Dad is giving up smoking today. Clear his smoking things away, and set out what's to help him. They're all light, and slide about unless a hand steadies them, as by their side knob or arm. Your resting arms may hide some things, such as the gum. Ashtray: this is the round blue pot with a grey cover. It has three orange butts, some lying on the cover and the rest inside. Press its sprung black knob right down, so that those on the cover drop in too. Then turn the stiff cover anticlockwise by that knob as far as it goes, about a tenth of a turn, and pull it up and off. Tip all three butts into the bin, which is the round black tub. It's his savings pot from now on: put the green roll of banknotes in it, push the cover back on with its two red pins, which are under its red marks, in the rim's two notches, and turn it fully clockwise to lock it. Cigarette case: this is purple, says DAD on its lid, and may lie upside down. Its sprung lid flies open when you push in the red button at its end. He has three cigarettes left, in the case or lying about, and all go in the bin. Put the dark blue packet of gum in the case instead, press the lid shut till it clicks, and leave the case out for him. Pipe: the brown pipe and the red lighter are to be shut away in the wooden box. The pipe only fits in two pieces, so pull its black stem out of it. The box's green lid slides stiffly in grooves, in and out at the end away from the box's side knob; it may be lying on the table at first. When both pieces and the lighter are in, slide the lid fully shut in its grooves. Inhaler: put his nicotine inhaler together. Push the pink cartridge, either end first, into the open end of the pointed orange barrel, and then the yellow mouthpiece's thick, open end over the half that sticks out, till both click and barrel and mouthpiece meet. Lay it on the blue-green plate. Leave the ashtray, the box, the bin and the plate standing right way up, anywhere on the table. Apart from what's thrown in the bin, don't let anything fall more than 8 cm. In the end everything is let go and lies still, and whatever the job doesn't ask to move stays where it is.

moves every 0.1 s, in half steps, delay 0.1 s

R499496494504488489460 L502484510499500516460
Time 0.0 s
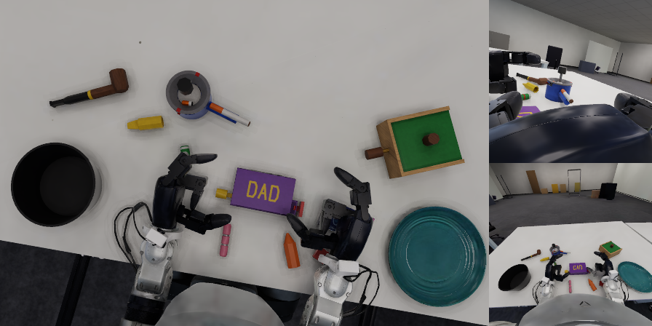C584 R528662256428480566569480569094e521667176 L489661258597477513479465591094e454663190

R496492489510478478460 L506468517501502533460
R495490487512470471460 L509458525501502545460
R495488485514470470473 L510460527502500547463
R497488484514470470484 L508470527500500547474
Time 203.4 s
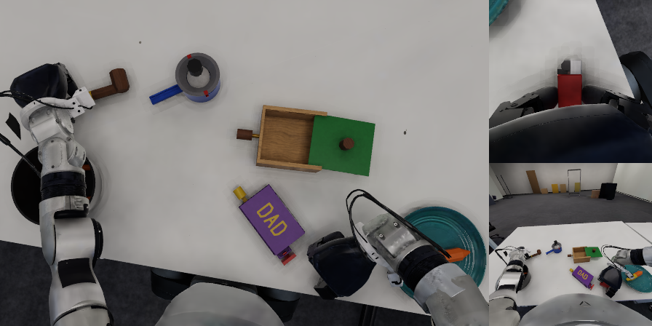C584 R540681225510599493440500420023e562615217 L419682300512599499474504597013e437640238

R474394532501522512490 L558404492491508475490
R472408541501528514490 L570428485488512470490
R469422545501530516490 L572446481485512468490
R475448538501524514490 L552468487489508476490
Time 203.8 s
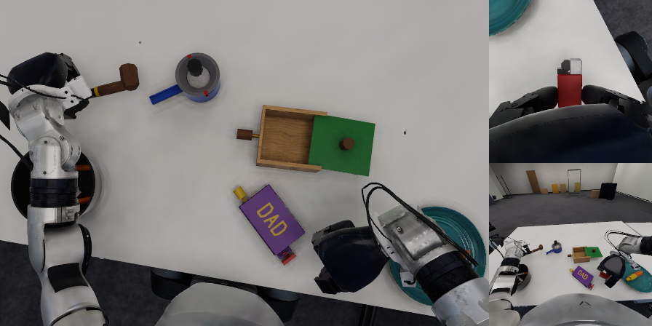C584 R537665231505600494431499428023e562606214 L429669298526596490481515597013e434640236

R473464549503526516490 L555476488488508474490
R468472560506532517490 L563480487486510470490
R462478573506540519490 L578478484482512465490
R463484577508542519490 L580474481482512463490
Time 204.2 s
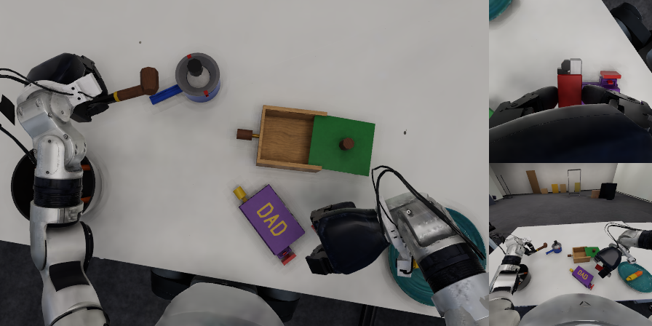C584 R533660239497600494420494440023e561605216 L439666295541589479490527596013e435639237

R473488555507530515490 L553480489488508474490
R473486557507530515490e496520511 L553474489491508475490
R470486561508532517490e495522513 L561468487488510472490
R475484554507528515490 L553470489491508475490
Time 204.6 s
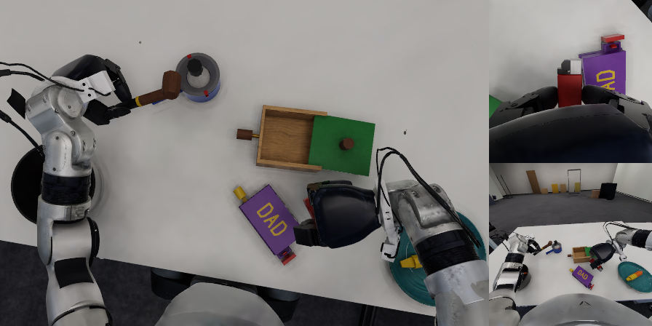C584 R529661248489599497411489456023e559608219 L450663292553579469500537593013e437639239

R474480559510528516490 L553468489488508474490
R470482563510532516490 L561466487486510470490
R473484557509528514490 L553470489488508474490
R474482559510530516490 L552470487488508474490
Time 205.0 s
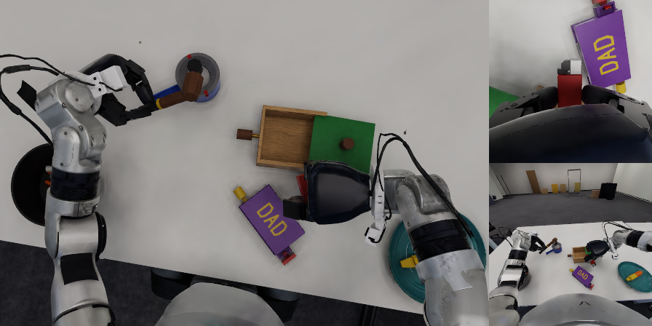C584 R525661256483598501406484471023e557612222 L460658290562567459512543589013e440638241

R471482565510534518490 L558464486486508470490
R473482557510528516490 L555466488490508473490
R474482559510530516490 L553466489488508474490
R473484565510534516490 L560464485486508470490
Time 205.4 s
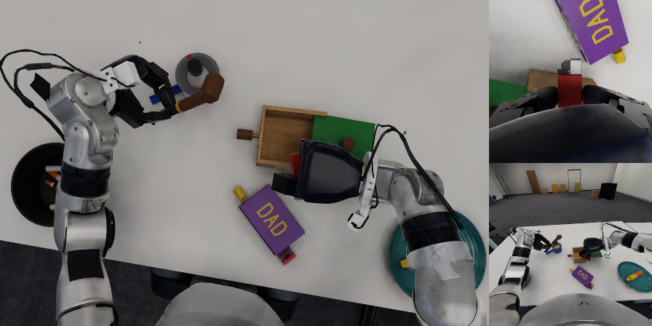C584 R522661264477597507403478487023e556615224 L469653287568554451523548585013e443637243

R473484557510528516490 L553466489488508474490
R476488560510530516490 L554468487486508472490
R475496565510532516490 L560462485486510470490
R479494556509528514490 L553468489488508474490e514486509
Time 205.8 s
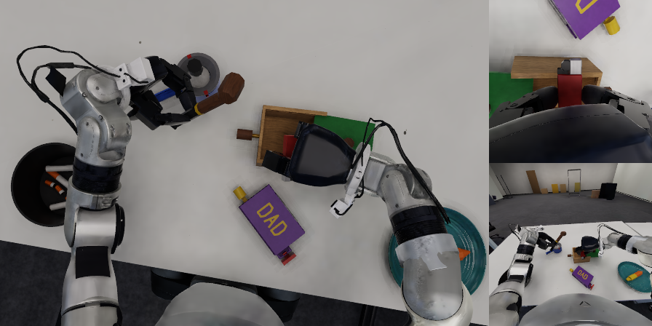C584 R517663272473595513404472502023e554618226 L479649285573540444534550580013e447636245

R486496548511522512490 L549468490488506474490e510486508
R490500539510518510490 L549472488487508476490
R489504537508516511490 L554470487487510476490
R494492530508514509490 L535478491492506483490
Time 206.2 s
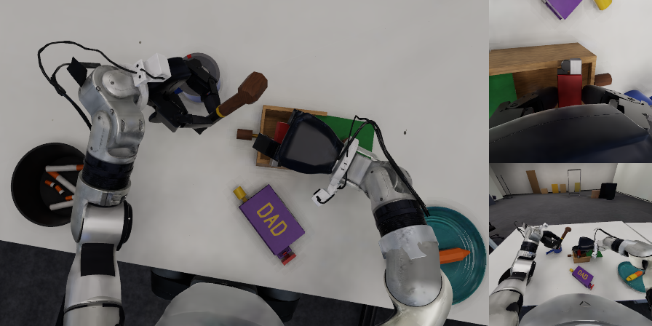C584 R515667277470594518406468512023e551623228 L487644282575524438545550574013e450634246

R497498523508510507490 L518486496496502491490
R497506517505506505490 L508490500499500494490
R497510515505504505490 L506490501
R499502513 L504490501
